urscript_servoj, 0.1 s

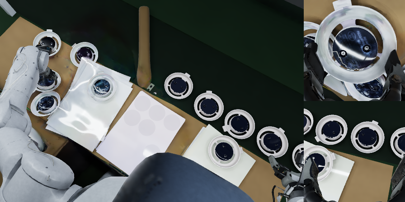R joints -86 -73 114 -117 -57 -24 67, 456 -353 240, 78 20 -59, 25 -97 -1, 121. L joints 73 -31 -80 -48 40 -3 -63, 257 744 69, -4 31 -95, 42 -86 -30, 97. Camera 163 51 1064, 26 16 -95, 53 -85 0
servoj([-1.5046, -1.2707, 1.9842, -2.0423, -0.9954, -0.4233, 1.1656]) # right
rq_move(0) # right
servoj([1.2793, -0.5393, -1.3938, -0.8296, 0.6985, -0.0458, -1.0972]) # left
rq_move(50) # left

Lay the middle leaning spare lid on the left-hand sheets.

servoj([1.2747, -0.5480, -1.4019, -0.7889, 0.6827, -0.0795, -1.0736]) # left
rq_move(49) # left
